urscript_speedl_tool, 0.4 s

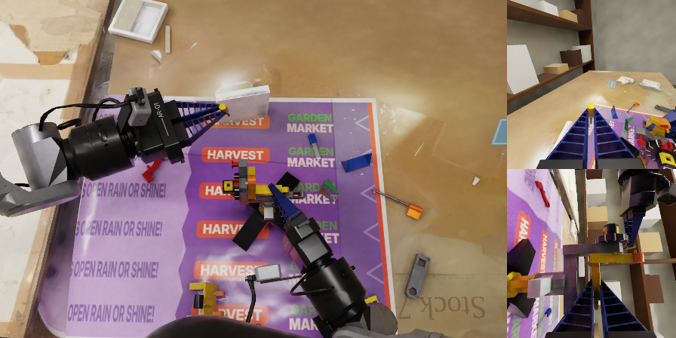R 33 711 220, -57 -1 82, 1 -100 0, 11. L -56 608 325, 93 -1 37, 37 5 -93, 10. Camera 862, 0 94 34, 100 0 0

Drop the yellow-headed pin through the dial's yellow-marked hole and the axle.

speedl(in_tool([0.000, 0.000, 0.000, 0.00, 0.00, 0.00]), a=5) # right
rq_move(255) # right
speedl(in_tool([0.010, 0.126, -0.039, -0.42, -0.26, 0.02]), a=5) # left
rq_move(255) # left
